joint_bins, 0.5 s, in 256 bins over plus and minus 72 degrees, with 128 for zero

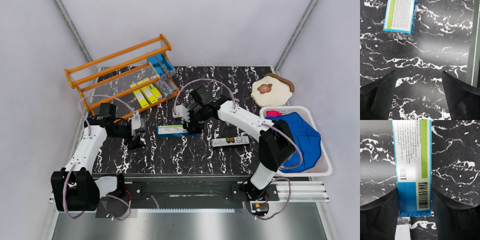R joints 39 98 77 -45 -28 -48, 262 -19 121, -2 59 -80, 100 5 2, 45. L joints 1 67 48 -58 54 75, 208 192 138, 16 -81 -57, -98 -18 -2, 68. Camera -170 9 941, 51 2 -86, 1 -100 -2

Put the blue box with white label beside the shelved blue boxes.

129 131 131 127 130 126 105 123 129 126 133 127 124 207
